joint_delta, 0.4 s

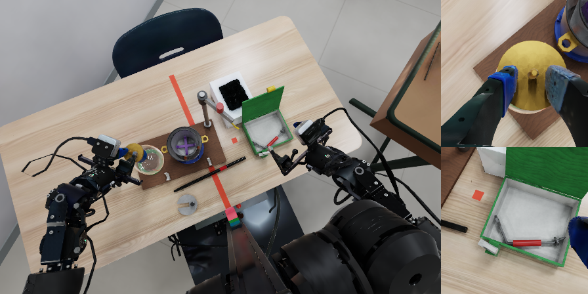R joints -56 39 22 125 37 9 -21, 206 -216 190, 75 24 -62, 31 -95 0, 92. L joints -28 -60 42 89 -58 -27 34, 338 184 183, 47 -49 -73, -72 -69 0, 24. Camera 144 1 770, 18 -8 -98, -41 -91 0

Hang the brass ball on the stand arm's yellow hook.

R500500500500500500500501 L500472490526471501516502
